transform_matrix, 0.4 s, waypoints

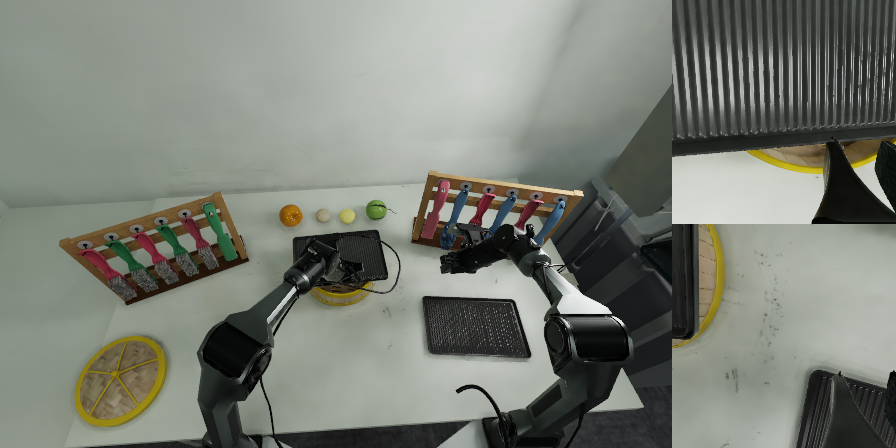R 380 -240 128, 24 36 -90, 9 -93 -35, 23. L 378 57 125, 30 -18 -94, 0 -98 19, 23. Camera -71 74 926, 62 -2 -79, -6 -100 -2
right matrix: 0.967 0.091 0.237 0.380 0.000 -0.934 0.357 -0.240 0.254 -0.345 -0.903 0.128; gripper: 0.023
left matrix: 0.954 0.003 0.299 0.378 0.060 -0.981 -0.184 0.057 0.293 0.194 -0.936 0.125; gripper: 0.023

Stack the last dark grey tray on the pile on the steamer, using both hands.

right matrix: 0.929 -0.013 0.371 0.319 -0.138 -0.940 0.313 -0.384 0.344 -0.342 -0.874 0.112; gripper: 0.024
left matrix: 0.906 -0.006 0.424 0.339 0.080 -0.980 -0.185 -0.086 0.416 0.201 -0.887 0.113; gripper: 0.024
